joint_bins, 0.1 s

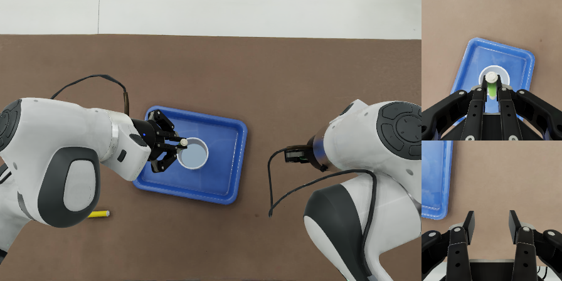R joints 26 -4 -6 -113 -1 108 18, 502 -219 227, 0 0 -100, 6 -100 0, 46. L joints -6 -1 -20 -113 -38 124 80, 532 71 240, 4 -57 -82, -100 -9 1, 15. Camera 444 12 865, 15 -2 -99, 0 -100 2

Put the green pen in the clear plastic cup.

128 128 128 128 128 128 128 134 128 128 128 128 129 128 128 0
